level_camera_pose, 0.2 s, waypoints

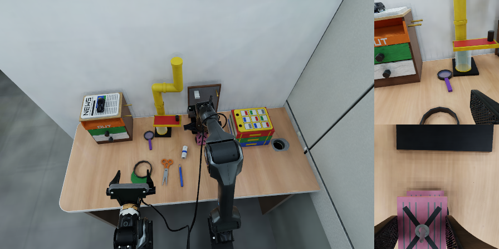R 50 851 523, -1 99 17, 99 -1 11, 47. L -214 756 285, -9 24 97, 99 12 6, 99. Camera 916, -2 83 55, 100 2 0
R512713381499599517599499511047 L447689321491524597599512506099

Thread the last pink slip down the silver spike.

R512716381499599517599499511042
